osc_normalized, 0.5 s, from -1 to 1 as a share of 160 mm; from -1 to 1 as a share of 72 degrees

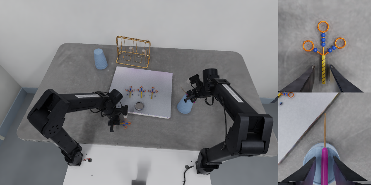R 335 -253 120, 37 26 -89, 56 -83 -1, 23. L 205 124 13, -1 -25 -97, -100 -2 1, 20. Camera -166 2 853, 57 2 -82, 6 -100 2

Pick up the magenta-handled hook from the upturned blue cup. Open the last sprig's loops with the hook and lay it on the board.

[0.000, -0.001, 0.010, 0.000, 0.002, 0.008, 0.54, -0.006, 0.004, 0.002, 0.000, 0.000, 0.000, 0.61]
